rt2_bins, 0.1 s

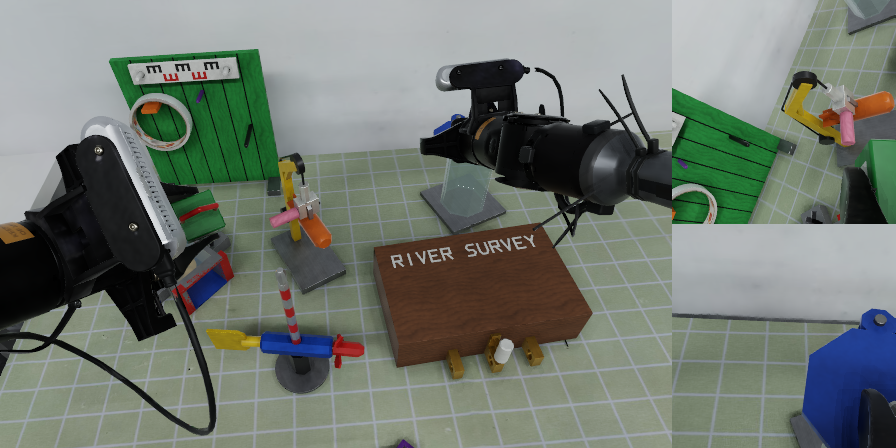R 542 -127 166, 82 7 -56, 9 -100 1, 16. L 288 167 294, 72 -47 -52, -69 -37 -62, 34. Camera 18 34 588, 66 3 -75, -1 -100 -5

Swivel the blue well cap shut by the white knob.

0 129 124 128 128 128 129 255 128 128 128 128 128 128 255
